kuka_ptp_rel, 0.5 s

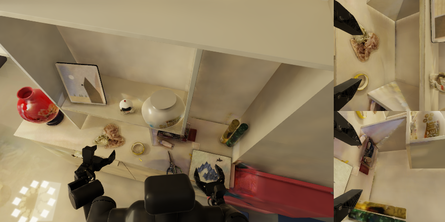R joints 70 -8 -5 -146 -7 -6 6, 271 -217 195, 95 16 -26, 16 -99 -1, 103. L joints 19 8 28 -153 -16 70 -56, 375 335 192, 78 -21 -59, -27 -96 -1, 103. Camera 12 -1 1268, 49 -1 -87, -2 -100 0

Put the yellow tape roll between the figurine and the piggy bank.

L: PTP_REL {A1 4.18, A2 1.48, A3 -3.68, A4 5.81, A5 5.55, A6 -12.13, A7 1.80}
L: GRIP(43.0)
